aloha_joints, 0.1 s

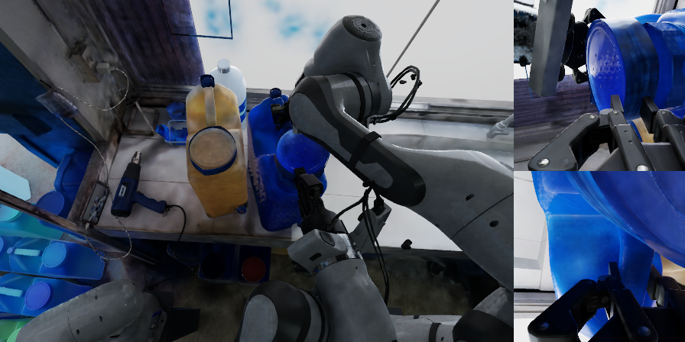R joints 9 -3 20 -106 13 115 11, 501 -45 409, 9 28 -96, -23 94 25, 32. L joints 29 -89 -68 -119 -24 123 -143, 315 -76 479, 92 26 -29, -29 -6 -96, 27. Camera 57 7 1034, 44 2 -90, 6 -100 1
[0.504, -1.557, -1.185, -2.083, -0.421, 2.149, -2.504, 0.30, 0.155, -0.051, 0.355, -1.847, 0.235, 2.011, 0.199, 0.36]

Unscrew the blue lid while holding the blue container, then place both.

[0.514, -1.498, -1.177, -2.025, -0.418, 2.117, -2.506, 0.00, 0.159, -0.025, 0.362, -1.801, 0.217, 1.972, 0.229, 0.00]
